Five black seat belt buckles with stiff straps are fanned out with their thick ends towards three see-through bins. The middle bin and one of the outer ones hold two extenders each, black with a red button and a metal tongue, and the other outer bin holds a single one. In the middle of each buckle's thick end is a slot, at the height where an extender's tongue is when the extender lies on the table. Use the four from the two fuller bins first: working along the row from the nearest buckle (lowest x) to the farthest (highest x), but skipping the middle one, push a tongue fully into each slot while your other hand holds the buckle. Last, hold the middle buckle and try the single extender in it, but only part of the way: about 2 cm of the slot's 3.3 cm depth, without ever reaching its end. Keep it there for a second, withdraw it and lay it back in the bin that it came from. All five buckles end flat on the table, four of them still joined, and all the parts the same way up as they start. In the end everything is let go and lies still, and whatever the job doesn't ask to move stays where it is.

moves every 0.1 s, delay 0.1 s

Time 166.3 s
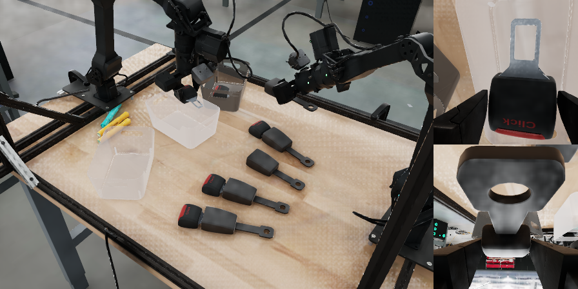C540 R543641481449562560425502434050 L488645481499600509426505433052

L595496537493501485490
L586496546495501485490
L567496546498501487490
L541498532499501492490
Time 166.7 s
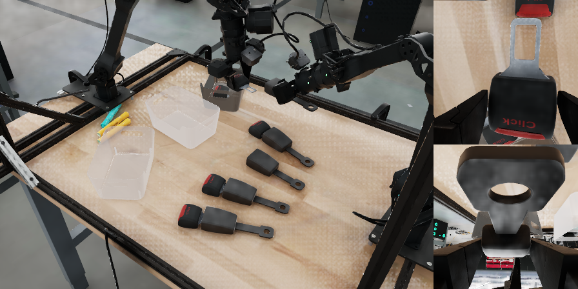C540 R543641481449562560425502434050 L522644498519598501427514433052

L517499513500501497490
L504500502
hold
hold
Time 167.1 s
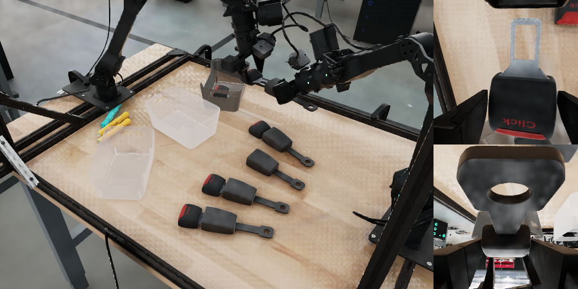C540 R543641481449562560425502434050 L526644501521598500427516434052

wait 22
L502498498
L503498495
L504498494
L505499494
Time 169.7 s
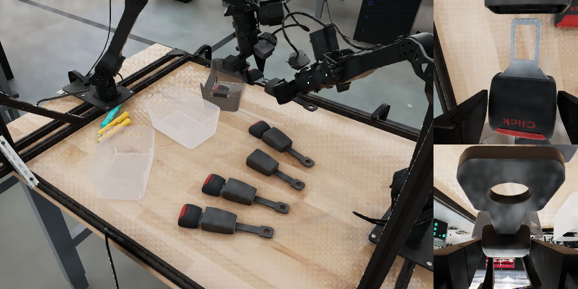C540 R543641481449562560425502434050 L527644499521598500427516434052

L505501495
L505503495
L505502495
L505500495
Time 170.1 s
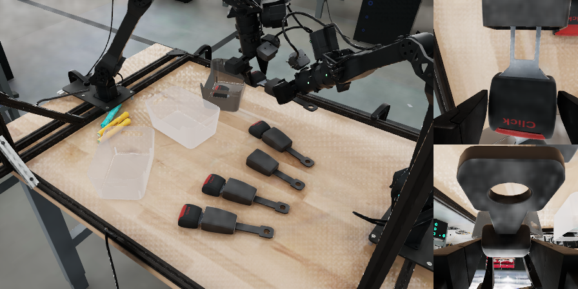C540 R543641481449562560425502434050 L529645497521598500427516434052

L504498496
L503499496
L503499496
L504500497
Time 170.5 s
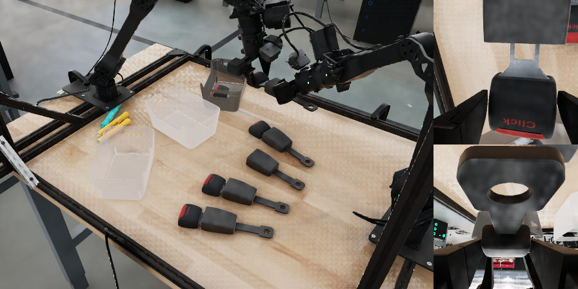C540 R543641481449562560425502434050 L531644496521598500427516434052

L503499497
L503500497
L503500497
L504499497
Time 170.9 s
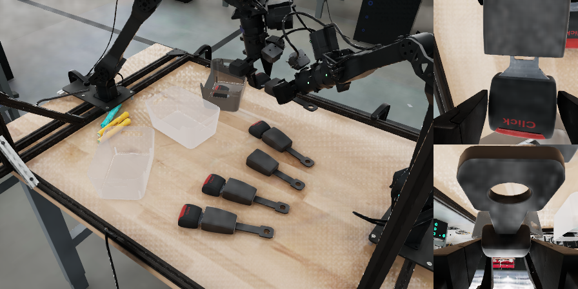C540 R543641481449562560425502434050 L532644494521598500427516434052

L503499497
L503499497
L503500497
L504500496
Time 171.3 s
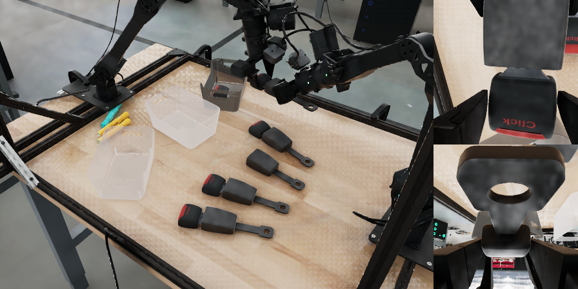C540 R543641481449562560425502434050 L533644493521598500427516434052

L503500497
L502499497
L501500498
hold
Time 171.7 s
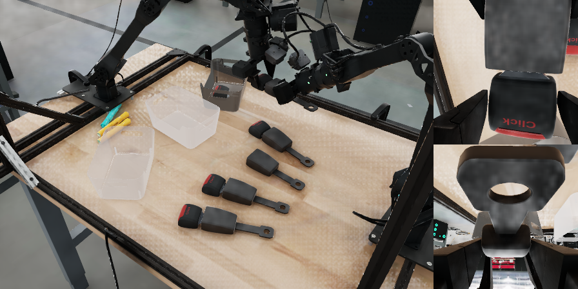C540 R543641481449562560425502434050 L533644493520598502427516434052

hold
L501499498
hold
hold
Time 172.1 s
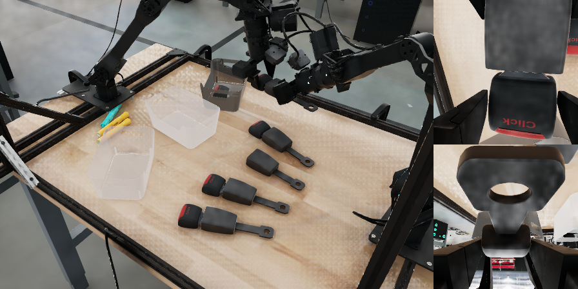C540 R543641481449562560425502434050 L533644493520598502427516434052

hold
L501501500496501496490
L501503500492501493490
L500504500490500492490
L500503500491500492490
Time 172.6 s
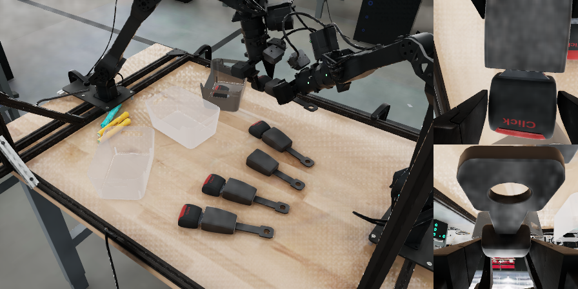C540 R543641481449562560425502434050 L534645493527596493428516433052

L500501499495500495514
L500500500498500499510
L500499500500500500508
hold
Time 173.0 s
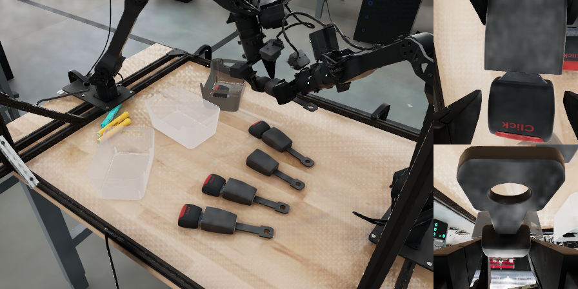C540 R543641481449562560425502434050 L534645492532594488428515432061

L499502501
L499502501
L497492502
L494483503
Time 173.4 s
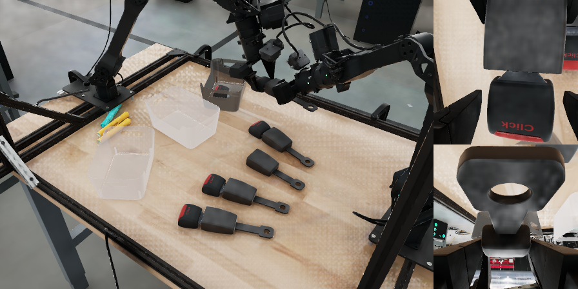C540 R543641481449562560425502434050 L533645492531594488428515432061

L493476503
L492475503
L494484501
L498494500
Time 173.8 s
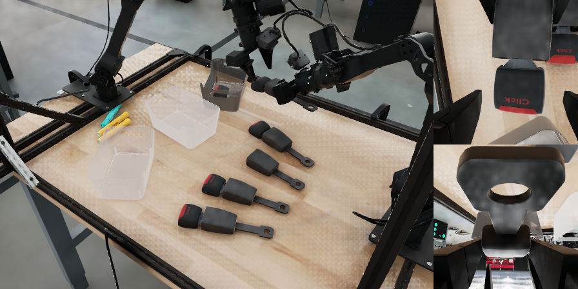C540 R543641481449562560425502434050 L531636493531594488429515432061

hold
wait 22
R505503498500501500490
R509505496501502501490
R513507496501503501490
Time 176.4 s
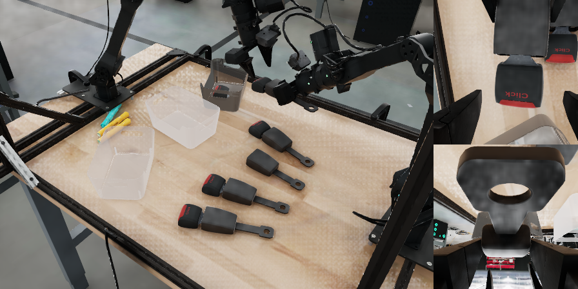C540 R545642480450562561424502435050 L531636493531594488429515432061

R512507496502503501490
R512507496501503501490
R512508496501503501490
R512508496501504501490
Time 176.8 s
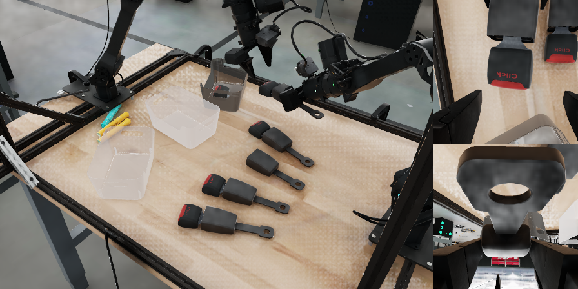C540 R549645478451560564422503438050 L531636493531594488429515432061

R512508496501503501490
R512508496501503501490
R512508496501503501490
R511509496501503501490
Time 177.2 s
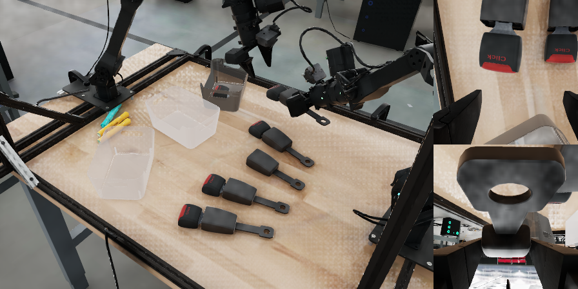C540 R554648477453558567419503441050 L531636493531594488429515432061

R511509497501503501490
R511510497501503501490
R511510496501503501490
R510510496501503501490
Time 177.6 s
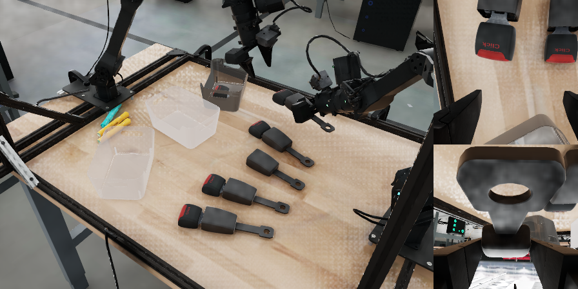C540 R558652475455556570417502445050 L531636493531594488429515432061

R511511497
R510511497501502500490
R510512497501503500490
R508512497
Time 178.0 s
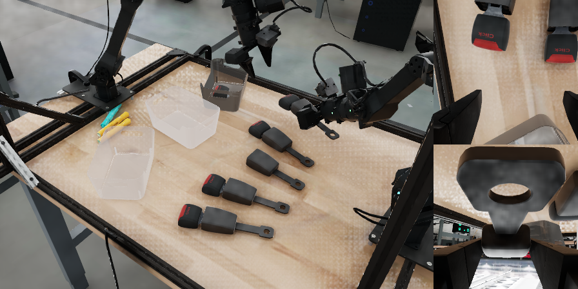C540 R562656474457555572415503447050 L531636493531594488429515432061

R508512497500502501490
R507514497
R506514497501502501490
R505514498
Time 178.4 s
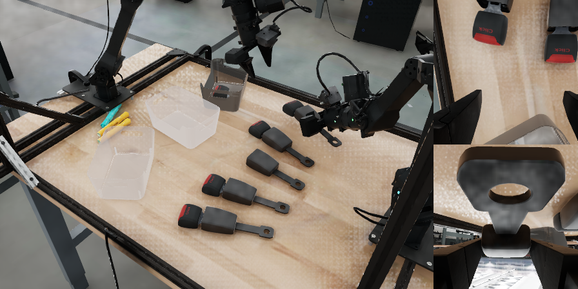C540 R565661473458554573414502449050 L531636493531594488429515432061

R505514499
R503515500
R500515501
R500512502
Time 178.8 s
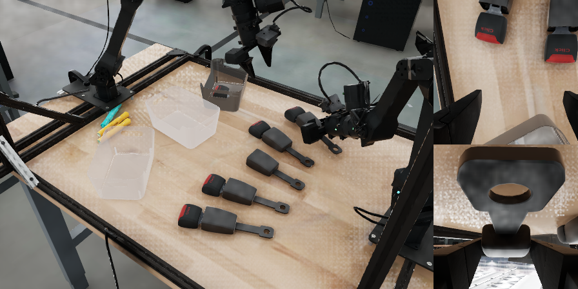C540 R566667473459553574413502450050 L531636493531594488429515432061

R499509502
R499506502
R499504502
R500503501500501500518
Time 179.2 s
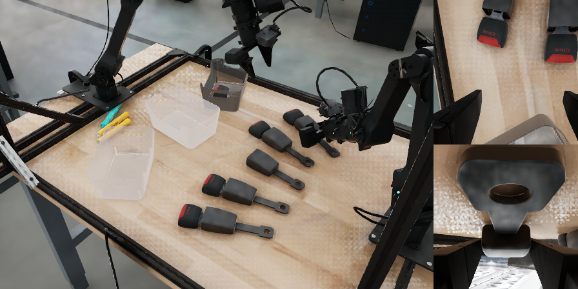C540 R566669474459553574413502450050 L531636493531594488429515432061

R501502500500501500518
R500501499500500500517
R500502498
R501502499
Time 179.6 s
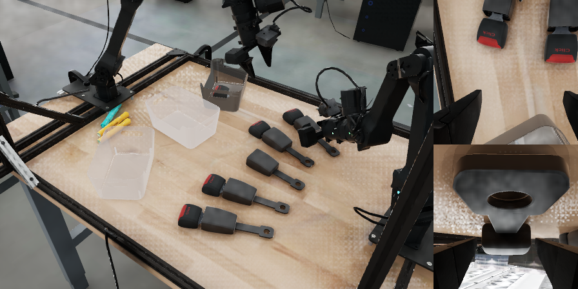C540 R565669474459552575413502450067 L531636493531594488429515432061

R501502499
hold
R501494497
R502486495
R504475493
R505467492
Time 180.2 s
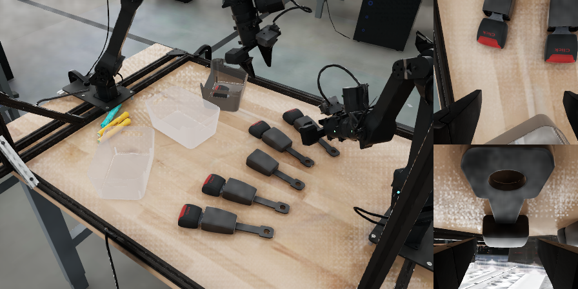C540 R566664472459552575413502451067 L531636493531594488429515432061

R503479495
R500493499
hold
hold
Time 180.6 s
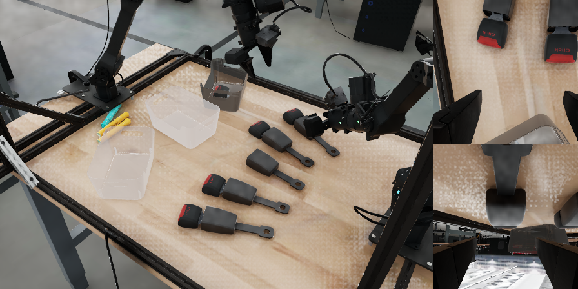C540 R567658471459553574413502450067 L531636493531594488429515432061

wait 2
L496503509499496502500
L483513529497486507500
L466523551494474512500
L450529563493466515500
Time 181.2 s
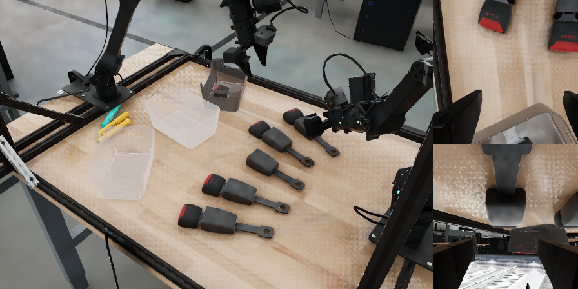C540 R567658471459553574413502450067 L524640504525596490441507420061

L442530559492464516500
L445525546493468514500
L462517527495478509500
L483507510498491503500
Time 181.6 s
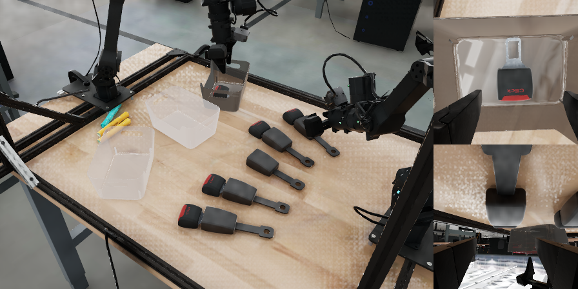C540 R567658471459553574413502450067 L503650523511599490481492402061

L496501501
hold
hold
hold
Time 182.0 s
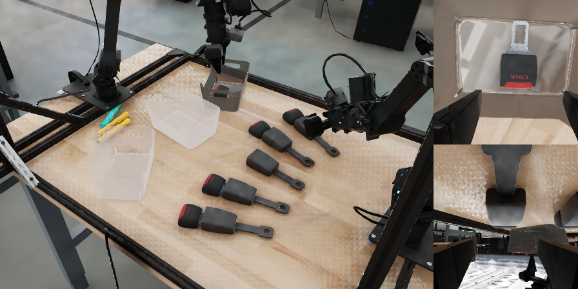C540 R567658471459553574413502450067 L503650523511599490482492402061

R495500497499499500500
R481500488498496499500
R464498477499492499500
R451498465499489499500
R446498455499487499500
